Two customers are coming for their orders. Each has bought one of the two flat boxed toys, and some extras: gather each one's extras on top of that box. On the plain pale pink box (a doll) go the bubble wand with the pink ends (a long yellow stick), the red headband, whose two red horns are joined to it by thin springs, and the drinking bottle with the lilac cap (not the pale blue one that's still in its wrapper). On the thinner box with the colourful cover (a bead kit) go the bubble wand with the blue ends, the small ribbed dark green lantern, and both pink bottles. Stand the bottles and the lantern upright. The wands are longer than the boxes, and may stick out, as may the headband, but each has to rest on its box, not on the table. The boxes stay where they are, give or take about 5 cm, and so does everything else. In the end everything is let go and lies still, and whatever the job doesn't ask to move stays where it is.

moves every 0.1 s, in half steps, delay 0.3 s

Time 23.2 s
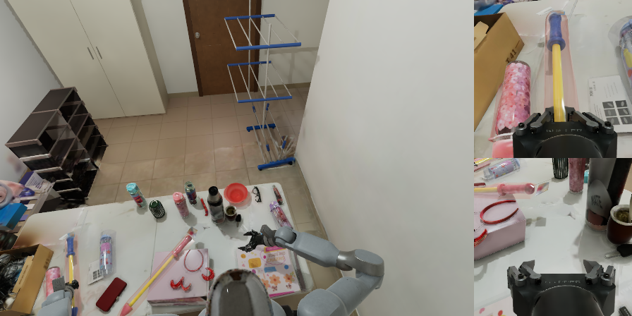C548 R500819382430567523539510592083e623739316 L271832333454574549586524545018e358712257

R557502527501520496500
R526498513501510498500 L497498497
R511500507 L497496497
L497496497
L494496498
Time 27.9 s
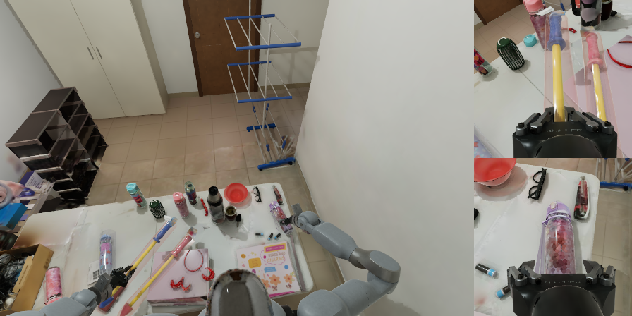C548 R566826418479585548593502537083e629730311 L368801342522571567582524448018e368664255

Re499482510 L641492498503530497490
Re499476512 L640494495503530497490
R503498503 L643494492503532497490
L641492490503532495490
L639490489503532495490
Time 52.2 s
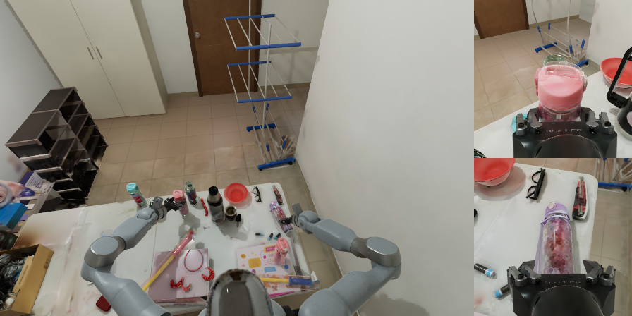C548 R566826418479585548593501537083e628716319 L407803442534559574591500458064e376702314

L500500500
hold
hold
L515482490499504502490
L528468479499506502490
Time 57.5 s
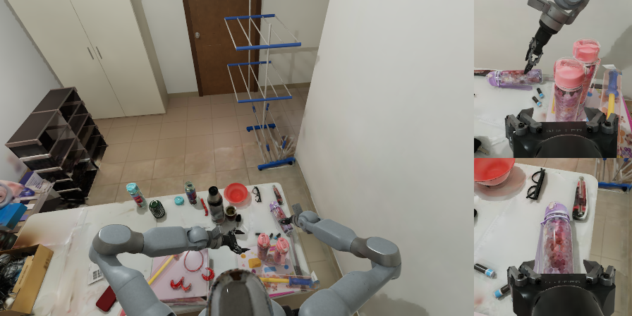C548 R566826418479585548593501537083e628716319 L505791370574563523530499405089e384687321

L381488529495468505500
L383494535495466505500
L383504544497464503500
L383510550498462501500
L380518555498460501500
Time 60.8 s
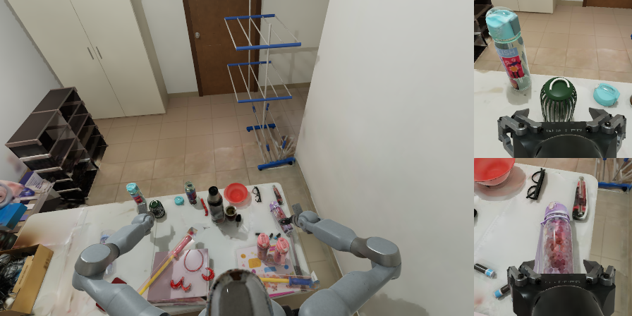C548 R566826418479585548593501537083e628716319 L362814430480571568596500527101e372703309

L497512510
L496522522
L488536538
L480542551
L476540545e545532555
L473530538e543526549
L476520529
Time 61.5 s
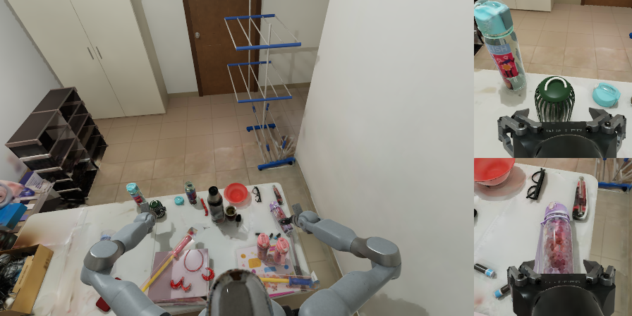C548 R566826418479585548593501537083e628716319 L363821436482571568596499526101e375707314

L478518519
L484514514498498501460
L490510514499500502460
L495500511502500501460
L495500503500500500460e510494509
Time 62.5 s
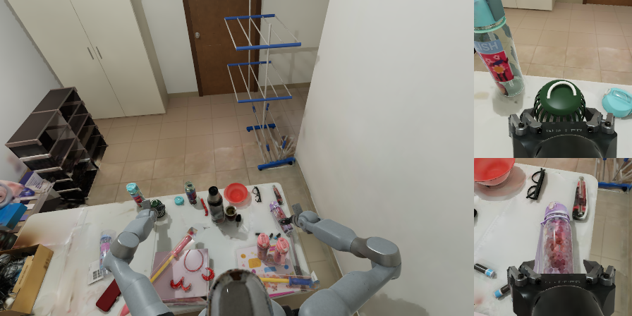C548 R566826418479585548593501537083e628716319 L359829445481571568596500527080e386714325

L526446478500508500490
L531456475500508500490
L532470480500508500490e488456484
L520486487e499474498
L505494497
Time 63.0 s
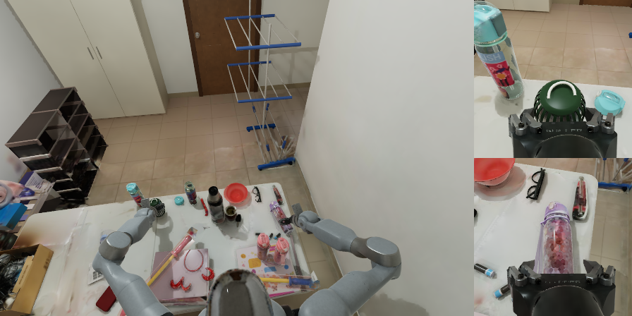C548 R566826418479585548593501537083e628716319 L362820441483571568597500524080e382706322

hold
L499496502
L498496501
L497496503
L497496503
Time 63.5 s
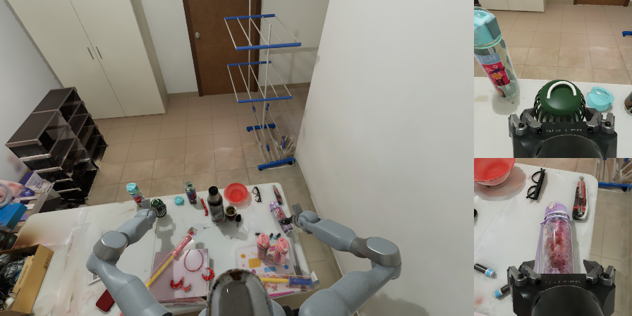C548 R566826418479585548593501537083e628716319 L365818439485571569598500522080e380701320

L497496503
L497496503
L497496503
L497496503
L497496503
L499496502
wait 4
L513488489500502500490
L527474476500504500490
L552460458500512500490
L573452443500518500490
L594448427499522498490
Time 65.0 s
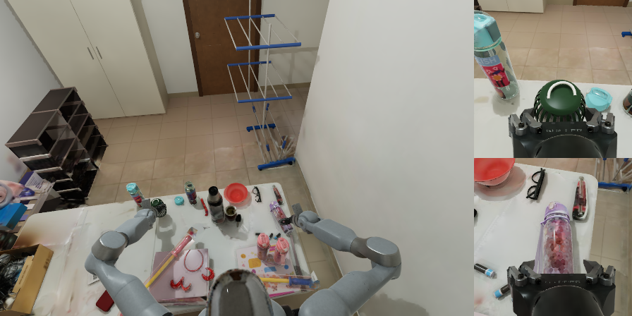C548 R566826418479585548593501537083e628716319 L366815438485571569598500521080e379698318

L606448420499524498490
L613450418499526498490
L615454417499528498490e465480422
L614456420499532498490e467492423
L618458421499534496490
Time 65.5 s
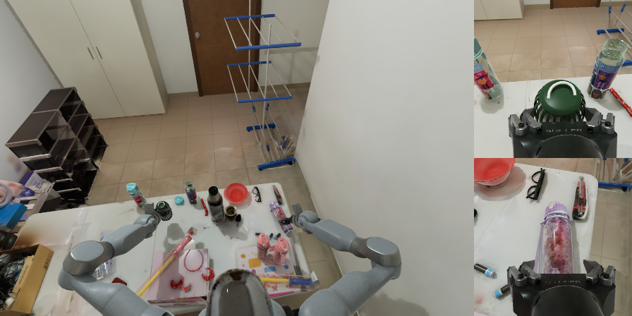C548 R566826418479585548593501537083e628716319 L385801423496570571600501504080e371686303

L623462427501538498490
L625470427501542498490
L628482430499548498490
L625492434498552499490
L621504433499554502490e502500507
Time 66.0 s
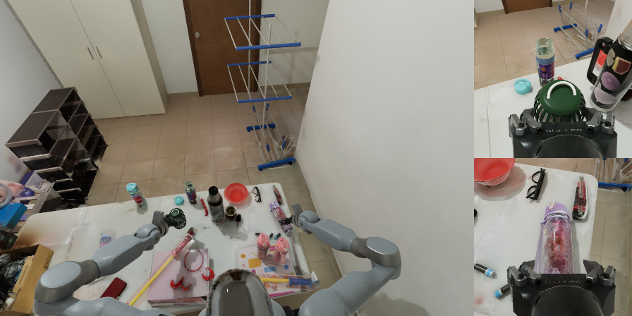C548 R566826418479585548593501537083e628716319 L413790404519570569596501473080e365683287

L618510430499552502490e506502518
L618522428498548499490
L620524430498546499490
L619532432498540501490
L620536437498536499490
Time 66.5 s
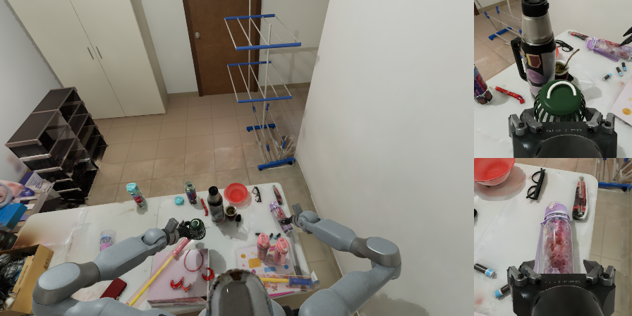C548 R566826418479585548593501537083e628716319 L445790387547570553574501433080e366682288

L622540439498534499490e537518580
L619544442500532500490e543526582
L620546447500530500490
L618550446498530499490
L611554455500526500490
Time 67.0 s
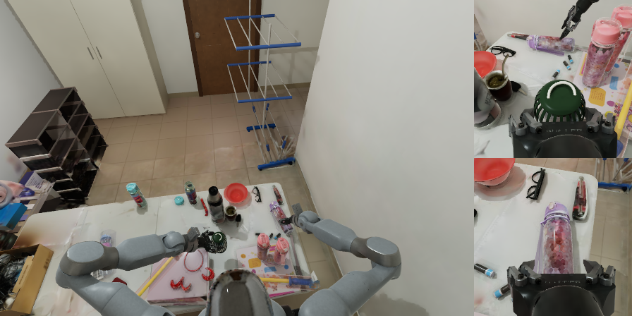C548 R566826418479585548593501537083e628716319 L475798371562571533547501412080e375682307

L603558461500524500490
L581554468500518500490e551556557
L558548482500512500490e539554539
L534542490500506500490
L522534495500504500490
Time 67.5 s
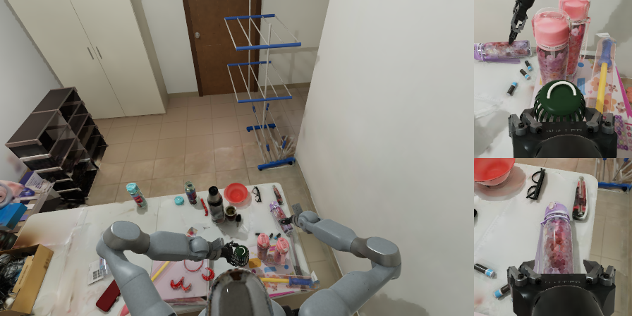C548 R566826418479585548593501537083e628716319 L504812359568571517524500403080e392690328

L511526499
L508520502
L503510503
hold
hold
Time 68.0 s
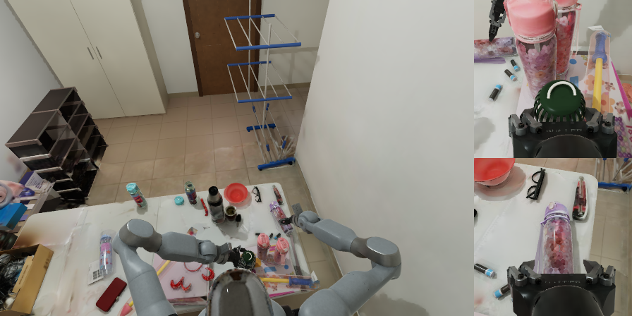C548 R566826418479585548593501537083e628716319 L511821356569571513519500402080e398698335

hold
R496512507 L499500502502502501522
R494526515500498500500 L500498500502500501522
R491546525 L500500500500500500519
R492560531499498498500 L501500498498500499507
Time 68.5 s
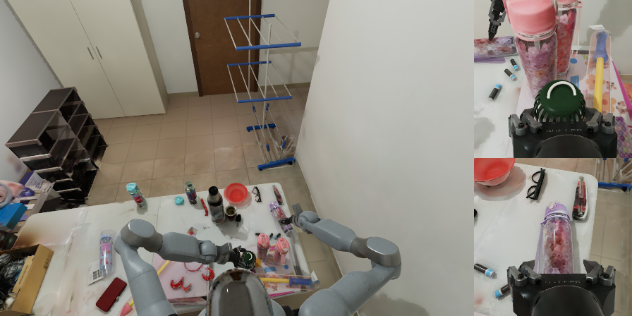C548 R566826419479585548593501537083e627716320 L511822356569571513519500402081e398699335

R493558527 L485484496
R494548523 L472470495e480464482
R499536518 L451444489e458442462
R498528514 L439424482
R499522510500498500460 L434400485501502502500
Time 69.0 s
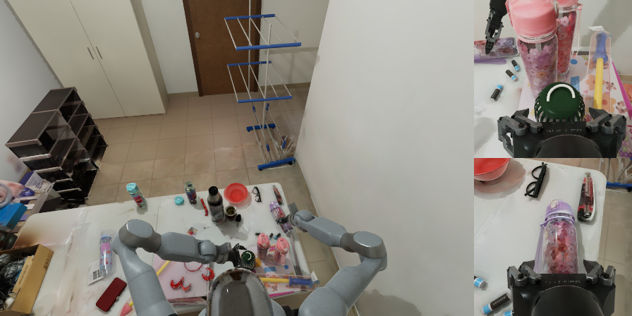C548 R563837425479585548592501539083e621721327 L510819357569571514519500402101e396697333

R498518506500498500460 L438388484
R501512502500500500460 L453396483
R502508499500500500460 L461412482e444470413
R503506495499500498460 L493468486498500499500e476502467
R502506494499500498460 L525514498
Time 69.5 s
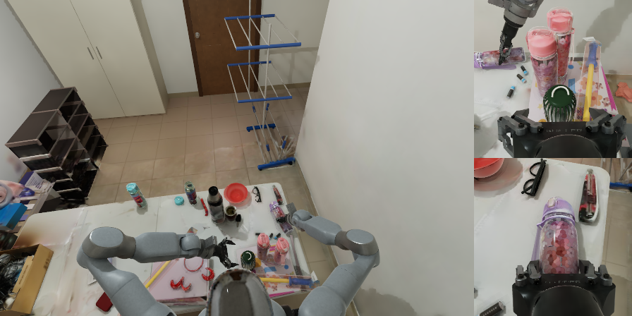C548 R562842429478585548592501540064e618724331 L494796355569571514518502402101e383680317

R500492494 L520522495
R500476494 L504506499
R489454495503498503490
R479436501509496504490
R475442500509494504490
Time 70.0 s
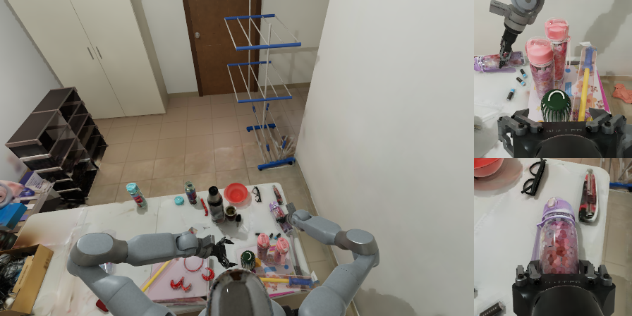C548 R562841428479585548592501540063e618723330 L494791353569571513518501402101e379679311

R476454498509496504490
R488474499
R494490500
R499494504
R501494504
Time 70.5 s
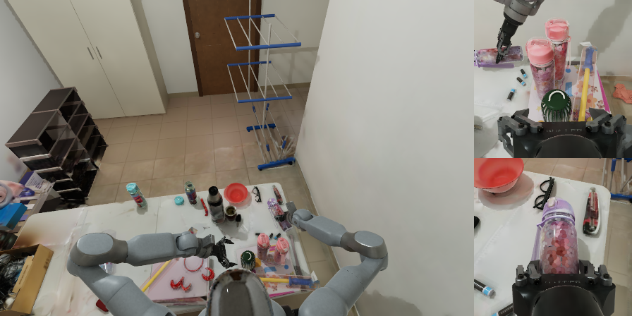C548 R558830427475582551591501542063e622719327 L494791353569571513518501402101e379679311

R501494504
R501494504
R499494504
R499494504
R499496504
R501496504
R501496504
R499498504
R499498502
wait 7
R488482499504496501490 L489488501501500498483
R476464498508494502490 L479474501501500496483
R453434492514490508490 L461450500501502496488
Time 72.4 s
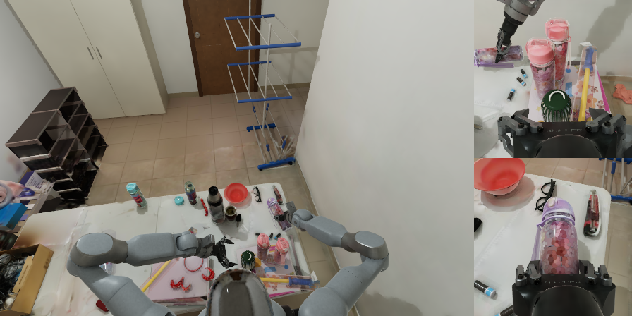C548 R558829427475582552591501542063e623719326 L494791353569571513518501402101e378678310

R435416487520486511490 L449432497502504494500
R419404479523484514490 L437414504504502493500
R410398474526482519490 L431404503504502493500
R404396471523480523490e522508462 L436394506504502493500
R409398468521480524490e519514466 L442390509504500491500e462542401
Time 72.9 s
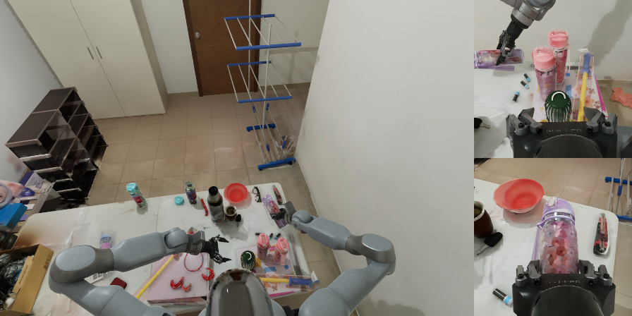C548 R548815426466573559587500550063e626717322 L485779353572568513517501401085e371678297

R410398464519482530490 L459382514506500485500e470548424
R413400461519482532490 L477376515505502481500
R417400455519480532490 L496372507503506472500
R421402448518480534490 L506372502504508462500
R430404436517480536490e512520472 L501390496505506466500
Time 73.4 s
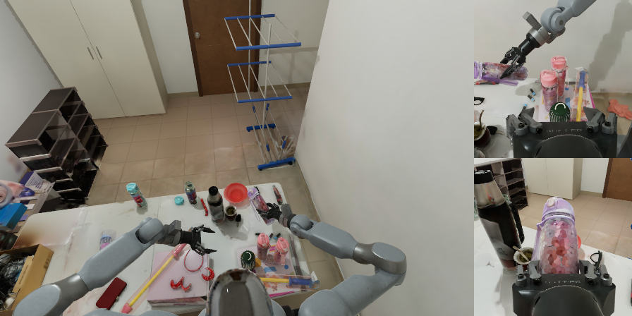C548 R524787419442549565577506564063e631717314 L472751354579560513515501401085e361685273

R435408425519480536490e510524472 L491404494502502476500
R447416412521484539490 L508438494502502484500
R453422397521486539490 L527472501502500492500
R460436384522486535490 L521496497
R462444378524486535490 L508500494
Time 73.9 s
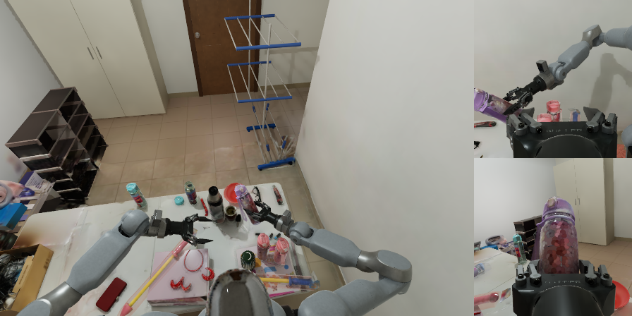C548 R506760404420513559561515578063e633720308 L473723353593536510511499401085e359690266

R460454378526488534490e493552486
R456458377527488532490e484572492
R452462390527490532490
R451470404528490528490
R460486434522492520490
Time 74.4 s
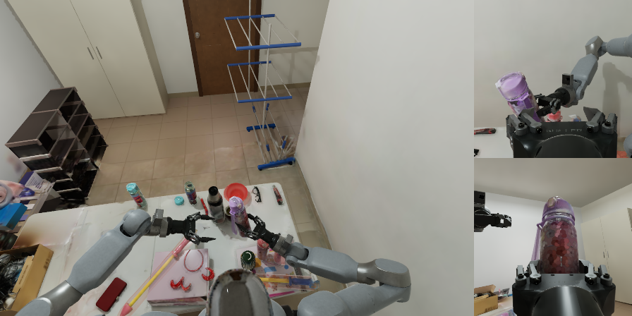C548 R495742375416472547546509588063e633728303 L475721353593534510511500401085e359689267

R477494463513498514490e467594452
R490498485505500505490
R497502497
hold
hold
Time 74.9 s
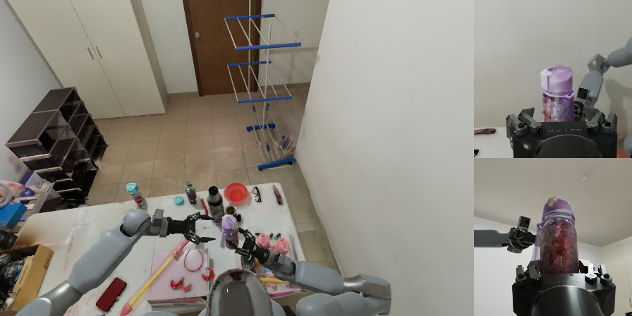C548 R486735356421448533539498592063e626750298 L475721353593534510511500401085e359689267

hold
L520508501502502501507
L540516504502502501507
L559522505500500500505
L568526508
L557522503
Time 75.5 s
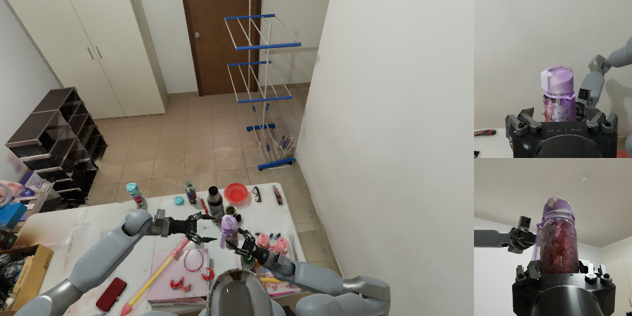C548 R485735356421448533540498592063e625751297 L478722353594534510510501401088e360687269

L541518501
L528510503498500499460
L523508500498500499460
L512504501500500500460
L504500501500500500460
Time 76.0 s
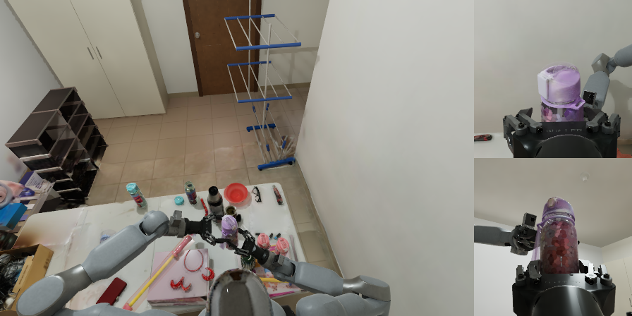C548 R485735356421448533539499592063e625752297 L491727355594534510510501401086e364679279

L502500499500500500460
L502500499500500500460
hold
hold
hold
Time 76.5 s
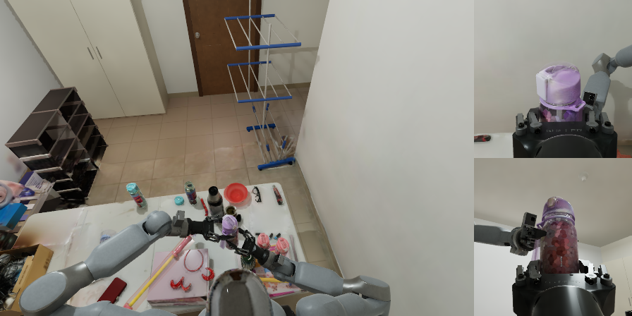C548 R486735356421448534540499592063e625752297 L493727355594534510510500401064e364678281

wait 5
R501500498502500501526
R501500496502500501526
R501500498500500500521
R501502502498500499506e497510487
R518512496e503512466
R533520492
R562532485
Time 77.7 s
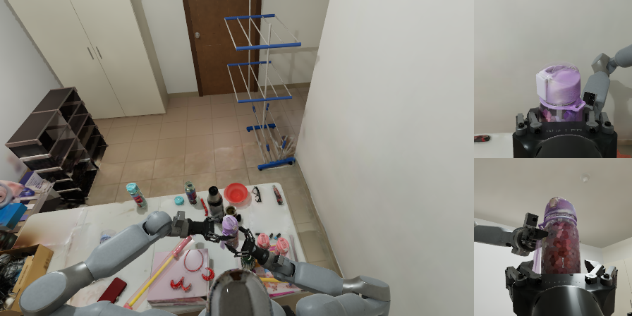C548 R485735355421448532539498592087e625752295 L493728355594534510510500401064e365678281

R584538479499504498500e507518349
R611522486493510494500e521472348 L489514501500496500490
R625500489492512492500 L477526502500492500490
R627484490493510488500 L454548500498484499490
R625480496493512486500e527392398 L440562501500478500490
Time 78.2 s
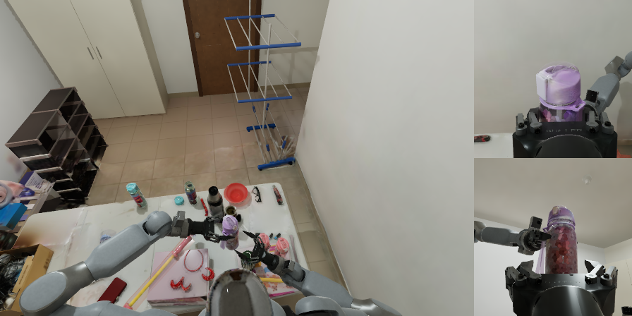C548 R499740350421449532539498592087e627753273 L493728355593534510511501401064e364680280

R625482496493512486500e513394402 L445558496498480499490
R627488496493512486500 L456546493498484499490
R615494497493510486500 L462538496501488498490
R606498499493510488500e451500394 L466534497501490498490
R566494507496508493500e451534421 L468530496498490499490
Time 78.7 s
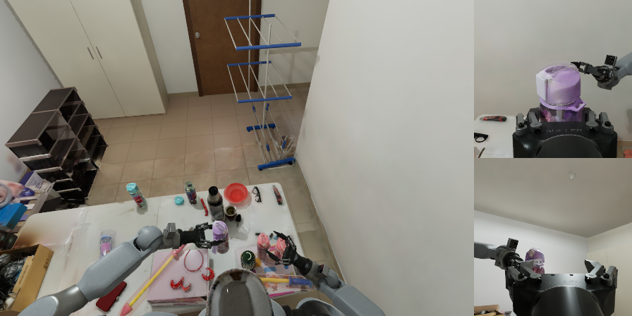C548 R531735348420458542547500588087e633731246 L480741356591535525526501403064e359694266

R538484522499510496500 L470526494498490499490
R511486513 L469528494501490498490
R505494505e481530487 L464528495501490498490
Re477538484 L455536492500486500490
R503496503 L444542492500482500490
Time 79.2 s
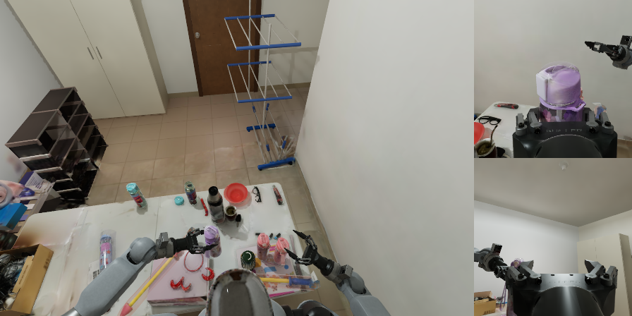C548 R548733349419466549552499586087e626729229 L471749356588534534536500407064e359712252

L424554484499476498490
L404564479499470498490
Re485526494 L393564468499462498490
Re484530492 L391558459500456500490
R503498503 L392550453500450500490
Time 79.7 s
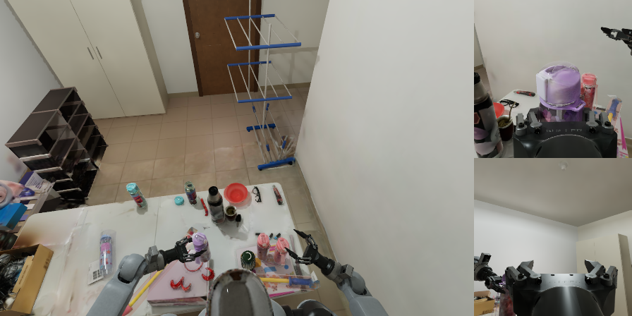C548 R548732349419467549552499585087e623733226 L455761353580534549551501414064e369733229

L392542455500444500490
L392542478500444500490
L398544502500446500490e600526452
Re490516497 L427548512500460500490e565536482
Re490516497 L455550513501476498490
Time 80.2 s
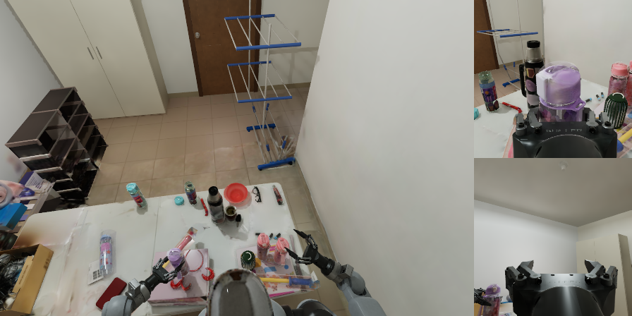C548 R548732349420466549552499585087e621736225 L424776344551534579584500446064e398740196

L477544510501488498490
L488540505500494500490
L497528503
L499522502
L499512502
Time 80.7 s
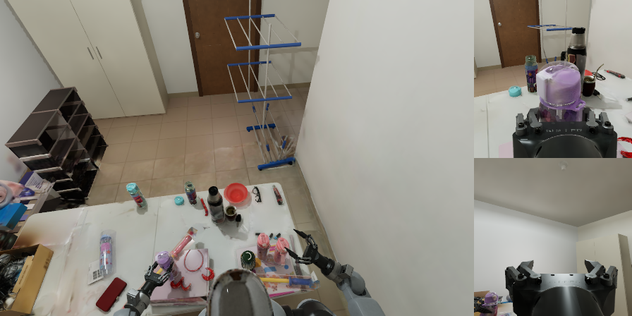C548 R548732349420466549552499585087e620738225 L409788346528535590595501470064e411746191

L499512498
L499512498
L499512498
L499512498
L499512498
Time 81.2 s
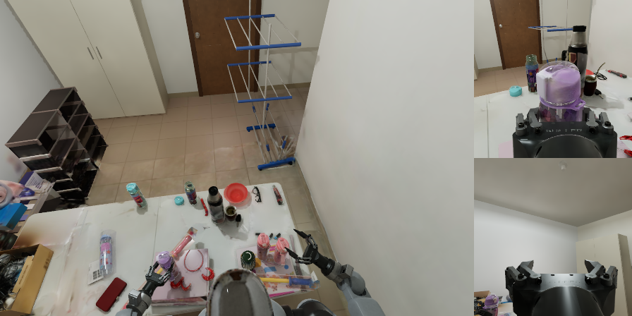C548 R548732349420467549552499585087e620738225 L409790347528533590596501470064e411747192

L499512498
L499512496
L497512495498498499525
L497510495498498499525
L499510496498500499521
L501506498498500499507
L497498481
L493490465
L485472438
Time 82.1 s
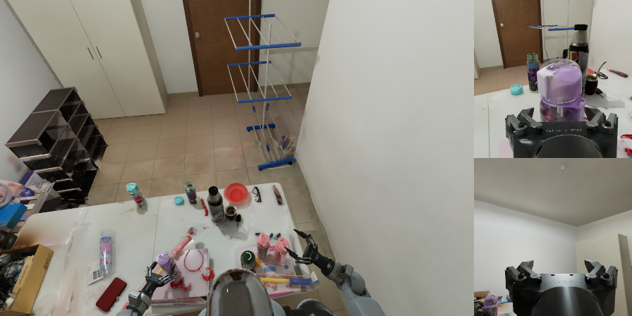C548 R548732349420467549552499585087e620738225 L408791346527534590596501471087e412746191

L478458418
L474452410
L475450413
L480464433
L486478451
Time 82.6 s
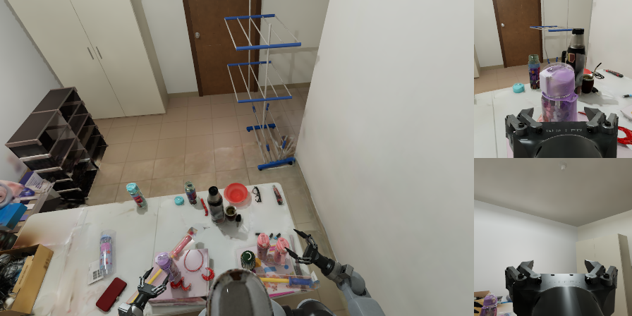C548 R548732349420467549552499585087e620738225 L405784332527534590596500471087e419737184

L494490476
L496500491e497482497
Le492486500
L502504499
L502504501
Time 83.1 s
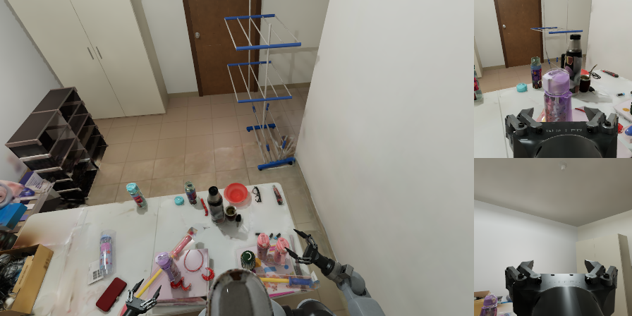C548 R548732349420467549552499585087e620738225 L401777320527534590596501471087e428727178

hold
hold
hold
hold
hold
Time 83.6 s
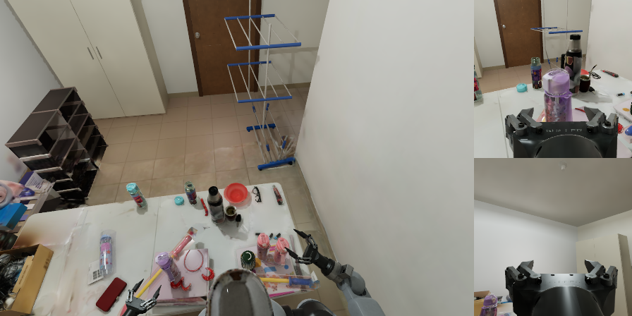C548 R548732349420467549552499585087e620738225 L401777320527534590596501471087e427725178

hold
hold
hold
hold
hold
